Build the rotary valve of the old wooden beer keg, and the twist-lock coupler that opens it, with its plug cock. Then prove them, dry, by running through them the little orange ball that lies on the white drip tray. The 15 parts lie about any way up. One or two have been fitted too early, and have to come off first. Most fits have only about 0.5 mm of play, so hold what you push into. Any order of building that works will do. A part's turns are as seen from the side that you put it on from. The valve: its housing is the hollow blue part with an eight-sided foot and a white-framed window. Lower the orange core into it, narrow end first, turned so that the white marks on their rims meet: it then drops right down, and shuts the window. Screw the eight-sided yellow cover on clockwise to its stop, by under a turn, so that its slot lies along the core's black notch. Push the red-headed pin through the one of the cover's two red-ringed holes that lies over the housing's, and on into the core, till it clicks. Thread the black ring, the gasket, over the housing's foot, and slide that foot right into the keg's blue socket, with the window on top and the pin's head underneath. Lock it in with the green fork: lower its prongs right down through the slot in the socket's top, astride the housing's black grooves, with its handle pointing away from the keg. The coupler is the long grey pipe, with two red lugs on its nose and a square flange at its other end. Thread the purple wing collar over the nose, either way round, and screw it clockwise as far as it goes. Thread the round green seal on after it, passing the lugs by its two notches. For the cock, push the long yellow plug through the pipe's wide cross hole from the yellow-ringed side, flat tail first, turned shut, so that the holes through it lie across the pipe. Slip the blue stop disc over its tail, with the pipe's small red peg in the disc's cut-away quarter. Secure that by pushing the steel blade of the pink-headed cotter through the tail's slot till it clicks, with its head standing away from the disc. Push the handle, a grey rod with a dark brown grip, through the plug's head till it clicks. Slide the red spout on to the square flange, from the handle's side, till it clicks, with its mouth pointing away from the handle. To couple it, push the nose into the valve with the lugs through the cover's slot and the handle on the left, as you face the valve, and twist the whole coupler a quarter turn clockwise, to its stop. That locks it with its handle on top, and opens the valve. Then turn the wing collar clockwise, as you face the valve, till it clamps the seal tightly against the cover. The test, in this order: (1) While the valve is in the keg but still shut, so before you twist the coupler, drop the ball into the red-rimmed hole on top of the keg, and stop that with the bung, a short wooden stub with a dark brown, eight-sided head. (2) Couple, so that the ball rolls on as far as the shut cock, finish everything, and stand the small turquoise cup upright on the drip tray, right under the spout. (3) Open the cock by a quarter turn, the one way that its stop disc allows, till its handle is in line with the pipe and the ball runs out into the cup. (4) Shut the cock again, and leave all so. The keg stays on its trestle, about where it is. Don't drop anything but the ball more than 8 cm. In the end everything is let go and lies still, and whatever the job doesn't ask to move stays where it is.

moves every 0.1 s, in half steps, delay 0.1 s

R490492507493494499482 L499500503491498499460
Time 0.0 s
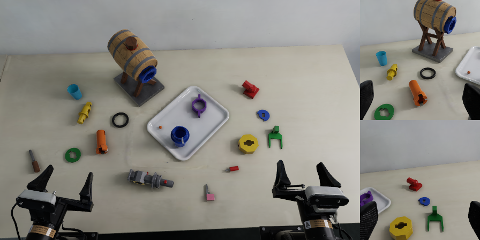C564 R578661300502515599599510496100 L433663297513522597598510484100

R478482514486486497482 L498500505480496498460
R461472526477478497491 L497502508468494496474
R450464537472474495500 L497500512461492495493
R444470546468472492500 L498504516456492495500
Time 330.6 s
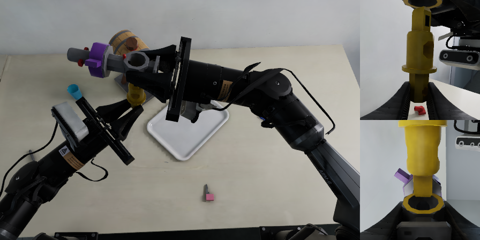C564 R482585319402489515487487402038 L481609315575489565566505425020

hold
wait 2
R500506500
R499514498501498497490
R498518496
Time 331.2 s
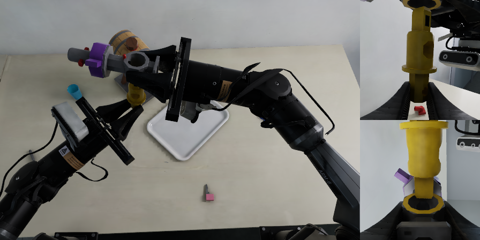C564 R482586319402490515486487402038 L481609315575489565566505425020

R498518494
R498516494
R498512494
R499512492
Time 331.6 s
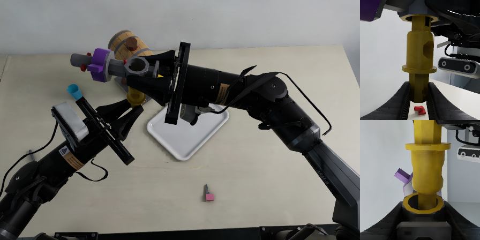C564 R482589319402491515486487402038 L481609315575489565566505425020

R499512492
R499506494
R501498493
R501494493
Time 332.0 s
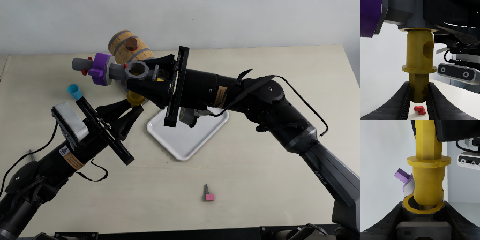C564 R481592319402491516486487402038 L481609315575489565566505425020

R501494493
R501494493
R501496493
R501496493
R501496493
R501496493
R500496496
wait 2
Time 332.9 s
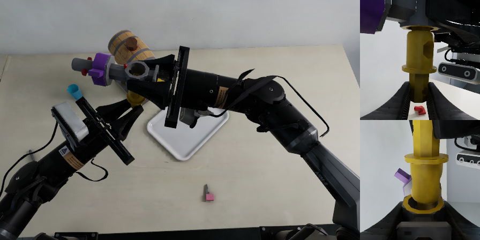C564 R482591319402491515486488402038 L481609315575489565566505425020

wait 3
R499500498
R497502497
R497504497
R497506499
R498510501
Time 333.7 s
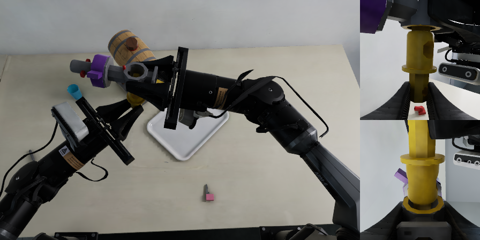C564 R481591318401490514487488402038 L481609315575489565566505425020

R500512500
R500512500
R500510500
R501508502
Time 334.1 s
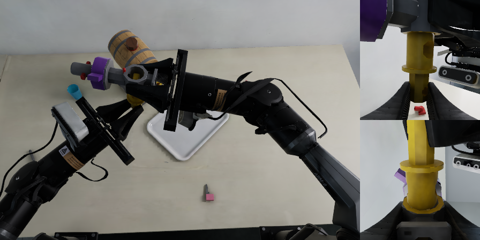C564 R481592318401490514487488402038 L481610315575489565566505425020

R499506503
R498506501
R498506501
R500506500
R501504502
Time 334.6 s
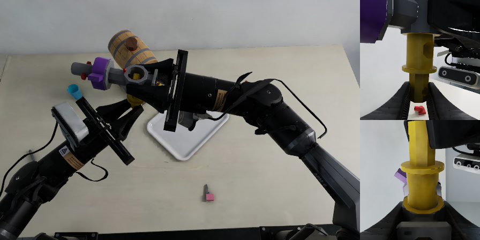C564 R481593318402490514487488402038 L481610315575489565566505425020

R501504502
hold
hold
R498508501
R498516501
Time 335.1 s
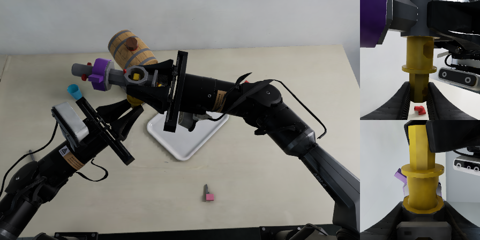C564 R481594318402490514487488402038 L481610315575489565566505425020

R497522499
R497524499
R497512499
R499510498
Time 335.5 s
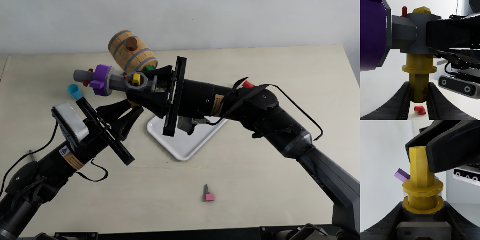C564 R480597317401491515486487402038 L481610315575489565566505425020

R499510498
R499512498501498502490
R497512499
R499510498
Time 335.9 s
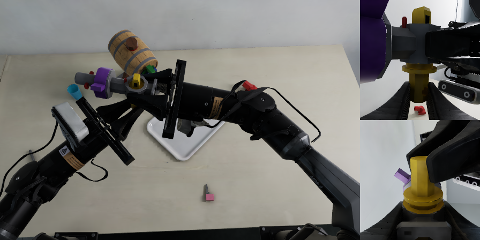C564 R480599317402491515486488402038 L481610315575489565566505425020

R497514499
R497516499
R497512499
R497508499
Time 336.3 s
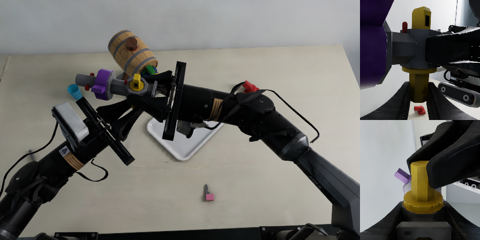C564 R480600317402490515486488402038 L481610315575489565566505425020

R497508499
R497508499
R497506499
R497506499
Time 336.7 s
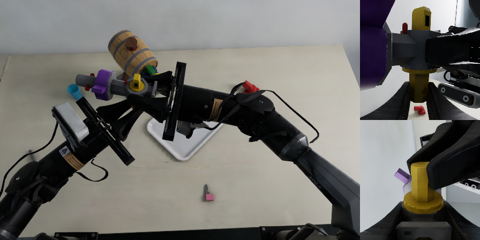C564 R480601317402490515486488402038 L482610315575489565566505425020

R497506499
R497506499
R497506499
R497506499
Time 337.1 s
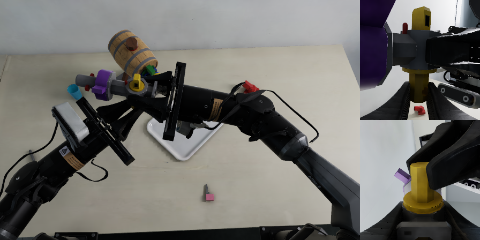C564 R480601317402489515487488402038 L482610315575489565566505425020

R498506501
R498504501
R498504501
R498504501
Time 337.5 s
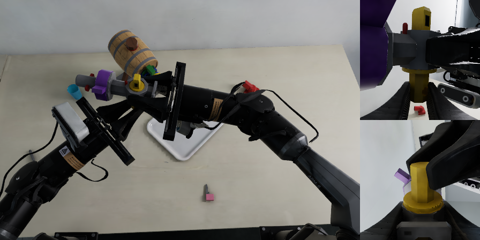C564 R480601317402489514487488402038 L482610315575489565566505425020

hold
R501504502
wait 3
R500498500
R500496500
R500496500502500499515
R500496500500500500515
R500494500500502500510
R503490501
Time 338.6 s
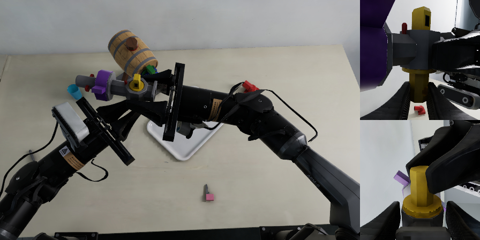C564 R480602317401490513488489401051 L482610315575489565566505425020

R503490503
R504490505
R519494505
R536498502499502503500
R562498502498504505507
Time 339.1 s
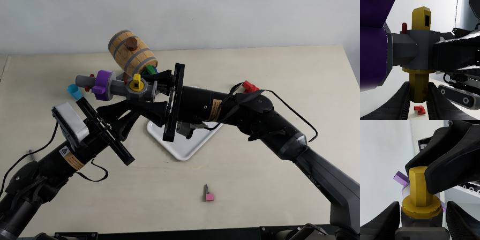C564 R480602317401491513488488401051 L482610315575489565566505425020

R580496498499504507507
R564494496499502507500
R555480517495510513500
R552470539490520522500
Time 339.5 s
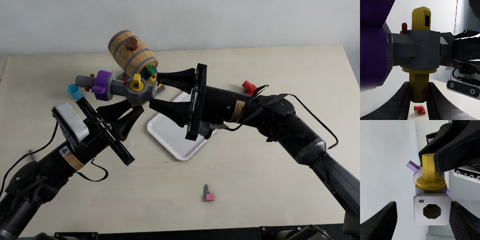C564 R491602318402488517484486402058 L482610315575489565566505425020

R540472537489518520500
R545474548487524521500 L502520506501500508490
R550480561483528521500 L507540510505500517490
R544486551487524514500 L507540510503500518490
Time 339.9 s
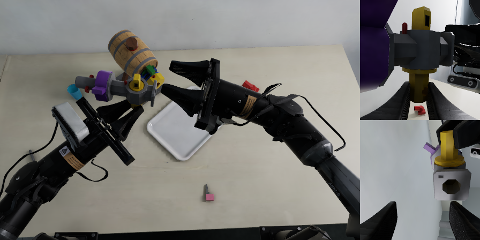C564 R496599323405481526479478405058 L481610315575489565566505425020

R545492554482526514500 L511564515505502526490
R550496559480528515500 L512582517506504534490
R543496549481524512500 L511574515507504532490
R547502554478524514500 L509580511508506534490
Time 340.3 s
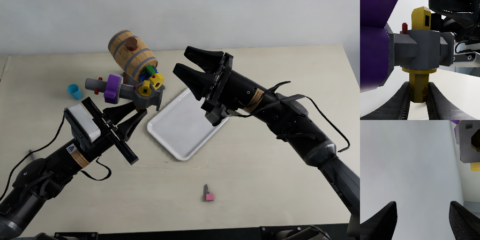C564 R504598334413477543466466412058 L483618318576497565564517425020

R551506558474526516500 L509586511509506535490
R545506548480522513500 L508574508506506530490
R547510549477522512500 L506580504505508533490
R552516554471524515500 L505586502507510536490
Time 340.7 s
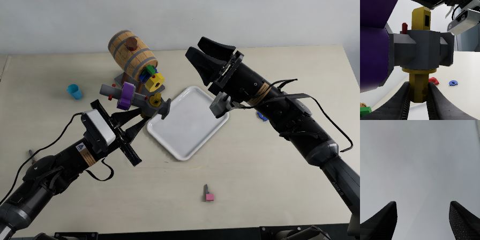C564 R511599342420477556458454422058 L484629320577508563559531425020

R543514545477520512500 L506572499506510530490
R547522547475522513500 L506578498507512532490
R550528550471524515500 L505586496508514534490
R542526543474520511500 L504574494506512528490
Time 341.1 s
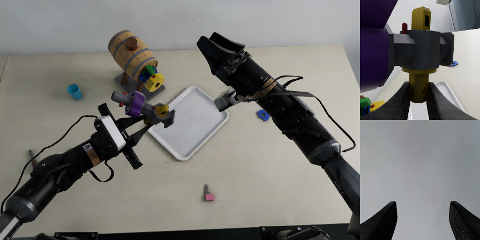C564 R517601349428481567453442434058 L485640320578518561549543424020

R545530544472520512500 L502580488506516528490
R548536547469520513500 L501586487505518531490
R542532541475518513500 L501576487503516527490
R547538543471520515500 L502550488501510517490
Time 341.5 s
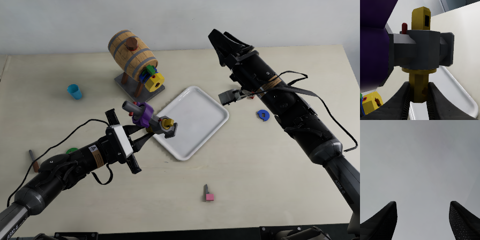C564 R524606355437487577451430448058 L485652320578528556535553423020

R552544545468524516500 L501526491499506507490
R560552548462528518500 L501516493
R563558549460528519500 L501514493
R563560545461528521500 L501514491
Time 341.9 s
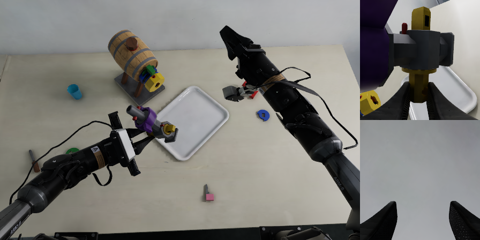C564 R531613361448497586451419468058 L485655319578531554531556423020

R561558541461528521500 L501514491
R560558537461528521500 L501512493
R560558533464528522500 L500508496
R558558529464530522500
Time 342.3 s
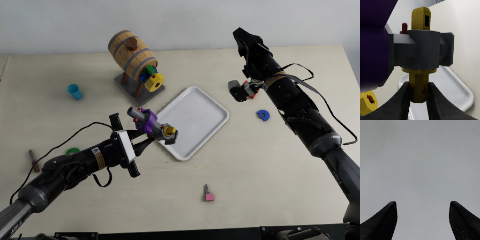C564 R541623367462512592457410494058 L485656318578532553530555422020

R557560526464530522500
R556560519464530522500
R555560516465530520500
R553560512467530519500
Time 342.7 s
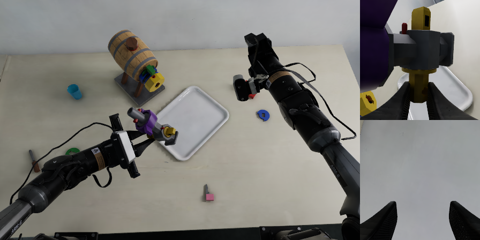C564 R548632370473526593468407516058 L485656318578533553530555422020

R552562510467530521500
R551562506467532521500
R549562503467534519500
R550560500469534518500
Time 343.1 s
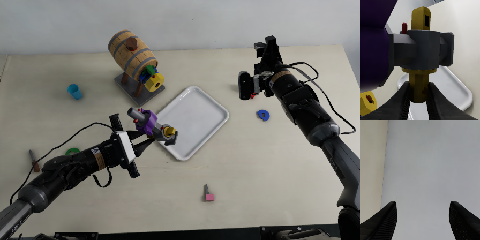C564 R557643371485544589485410541058 L485656318578533553530555422020

R549560496469534520500
R547558493469532520500
R544558492469534520500
R541558489467534521500
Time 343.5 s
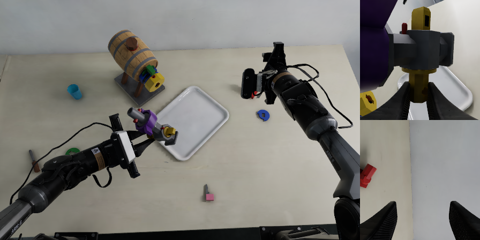C564 R564653369496558581502419558058 L485656318578533553530555422020

R539556485467536521500
R538556482469536520500
R535554480469536520500
R533554479471536519500
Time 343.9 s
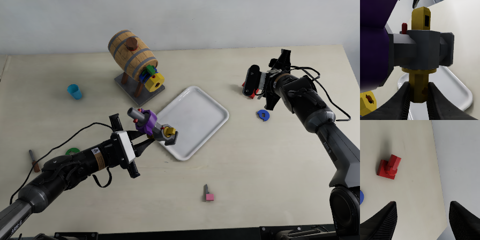C564 R570662366504572570522431569058 L485656318578533553530555422020

R532552478470536517500
R531552476470538517500
R528550475470538517500
R526548474470538517500
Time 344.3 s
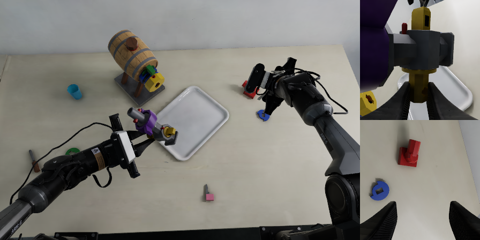C564 R574671362510583555542446573058 L485656318578533553530555422020

R524548474470538517500
R521546473470540515500
R519546474470540515500
R516544476471540515500
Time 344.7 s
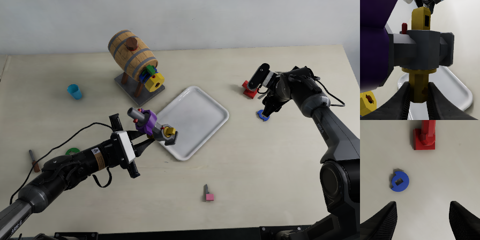C564 R577678358512592538561463570058 L485656318578533553530555422020

R514544477471540515500
R511544480471540515500
R510546483471540515500
R507550491472540516500
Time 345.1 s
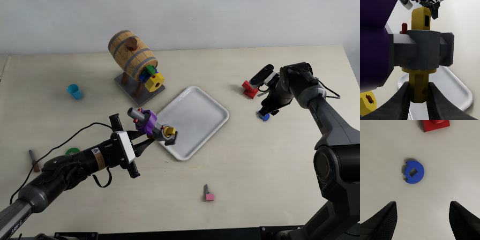C564 R579685355512597520577478559058 L485656318578533553530555422020

R506552498472540516500
R502536499481526512500
R502528504487520510500
R500524511493514509500
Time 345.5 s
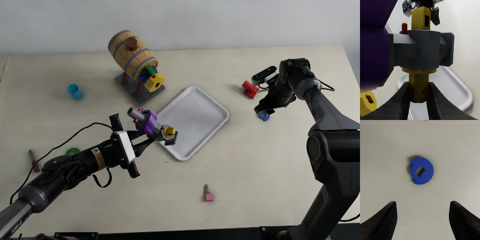C564 R579693355507600506588491546058 L485656318578533553530555422020

R500524515495514509500
R501522513495512509500
R502520510494510507500
R501516508496508506500
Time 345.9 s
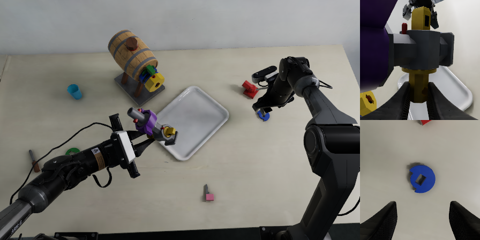C564 R579697358503600504592495540058 L485656318578533553530555422020

R501516508496508506500
R501516506496508506500
R502514506496508506500
R503508503497506503500
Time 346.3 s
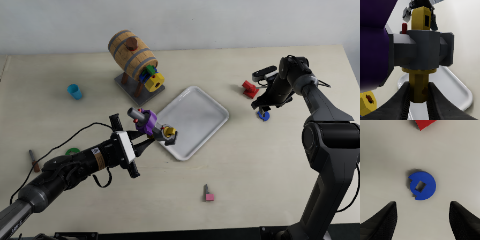C564 R578699359501600502593498537058 L485656318578533553530555422020

R503504501
hold
hold
hold
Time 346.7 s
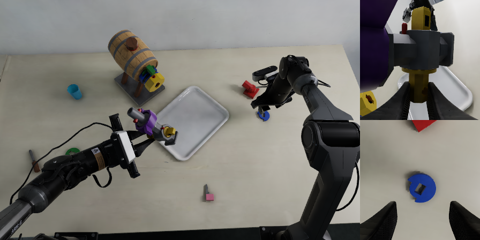C564 R578700360500600502594499535058 L485656318578533553530555422020

hold
hold
hold
hold
hold
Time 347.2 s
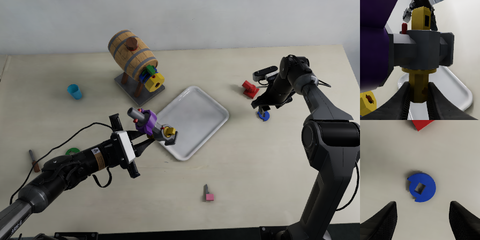C564 R579700360500600501594500534058 L485656318578533553530555422020

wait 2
R500522500
R498538501
R498548501
R498542501
R499534503
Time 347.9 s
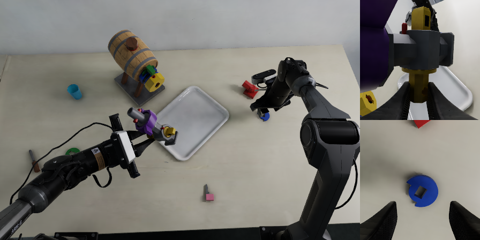C564 R579705359500600500594500534058 L485656318578533553530555422020

R499528503
R499526503
R499526503
R498524501
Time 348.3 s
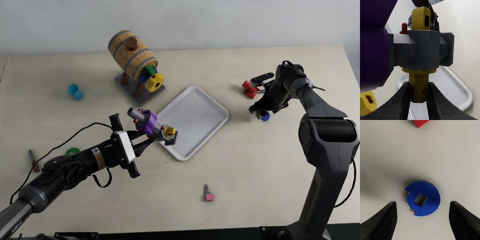C564 R579709359500600500594500534058 L485656318578533553530555422020

R498524501
R498522501
R498518501
R498512501
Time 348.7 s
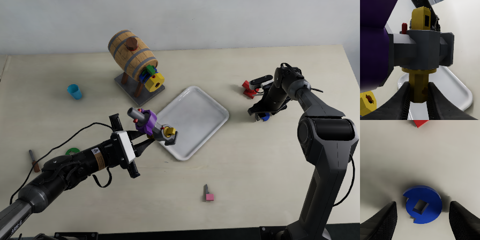C564 R579712359500600500594500534058 L485656318578533553530555422020

R498508501
R498506501
R498506501
R498504501
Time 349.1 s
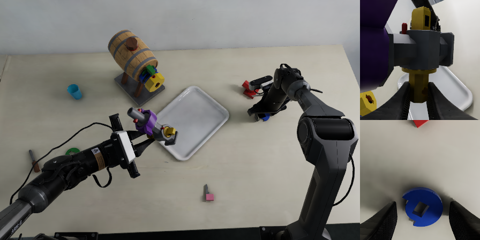C564 R579713359500600500594500534058 L485656318578533553530555422020

hold
hold
hold
R499502498500498500468
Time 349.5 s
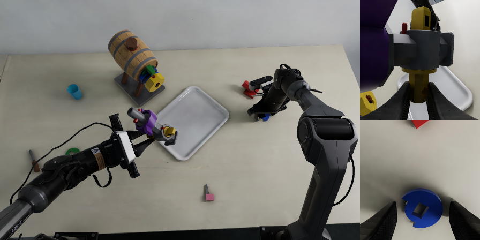C564 R579713360500600501594500534058 L485656318578533553530555422020

R499502498500498500468
R499502498498498501481
R498502496498498501489
R500502496498498501489
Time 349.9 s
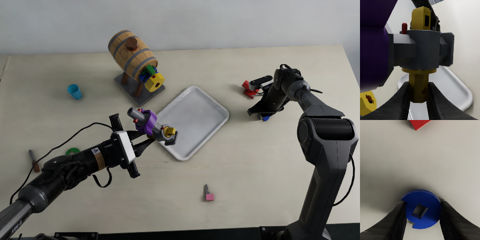C564 R579713360500600501594500534038 L485656318578533553530555422020

R501502497498498501489
R499502498
R498500496
hold
hold
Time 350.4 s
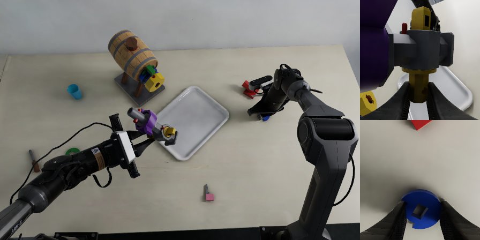C564 R579713360500600501594500535038 L485656318578533553530555422020

R500482500 L495508504498498496490
R499464498 L488518507498496494490
R483444486499506507490 L483522512499492492490
R467426479502512514490 L481522512501490491490
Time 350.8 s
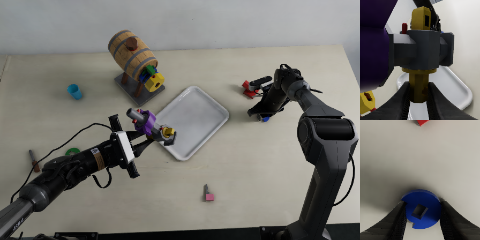C564 R578712358499600499594502535038 L484658319578532553531554422020

R450420474504520520490 L487512510501494493490
R437428470503528523490 L494502507
R446446475502526519490 L499496503
R442448477502530519490 L501496502
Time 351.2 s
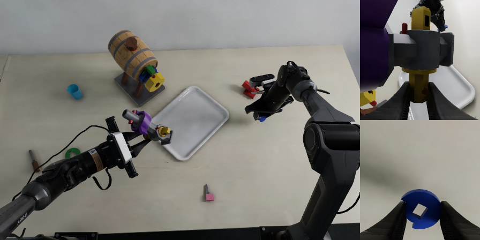C564 R571703354488599500596512525038 L482661320577530556535553423020

R440444476502534519490 L501496502
R453450483502528514490 L501496502
R450446485502532514490
R442442482502536514490
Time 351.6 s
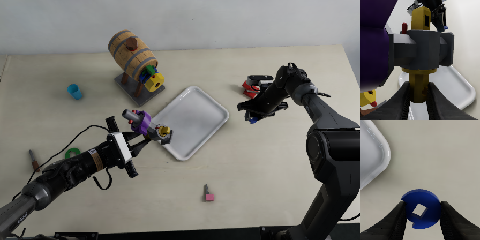C564 R561697350479598501597521510038 L482661320577530556535553423020

R457452486500530511490
R452450486500532511490
R447446484499536513490
R438440479496544517490
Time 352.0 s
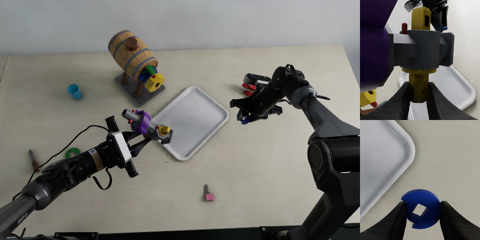C564 R553691346473596503596527493038 L482661320578529556535553423020

R434436478496546517490
R433434477495546518490
R437436475495546518490
R439436474493546518490
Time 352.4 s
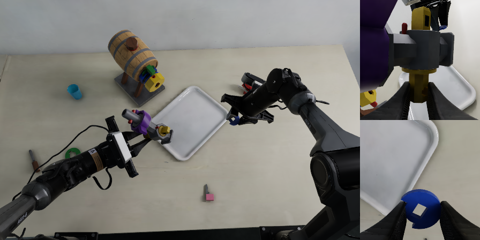C564 R542683342466594506589534469038 L482661320578529556535553423020

R439436474493546518490
R440436476491546519490
R441436473491546519490
R441434473489544520490
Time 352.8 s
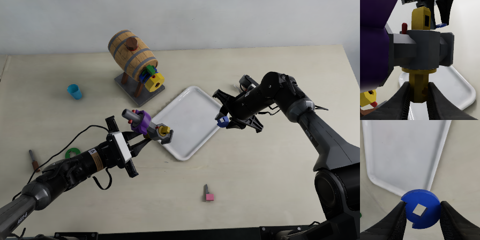C564 R532675336459591508575539446038 L482661320578529556535553423020

R442434473489544520490
R442432471487544521490
R443432468486542523490
R442430466484540524490
